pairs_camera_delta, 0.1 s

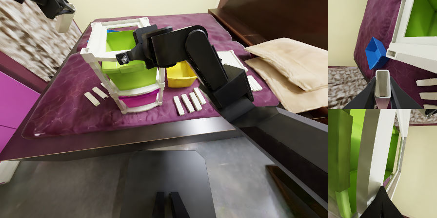R -83 -222 338, -52 -47 71, -21 -74 -64, 0. L -370 -396 356, 9 -47 88, 41 82 40, 20. Base. Camera 590, 0 -50 -87

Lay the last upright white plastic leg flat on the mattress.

R: position x=+2 y=+11 z=+20 rotation rx=-2.1 ry=+1.7 rz=-0.7 | L: position x=-19 y=+23 z=+15 rotation rx=-1.5 ry=-1.0 rz=+2.2 grip=-20 | base forward=+0 left=+0 turn_left=+0.0
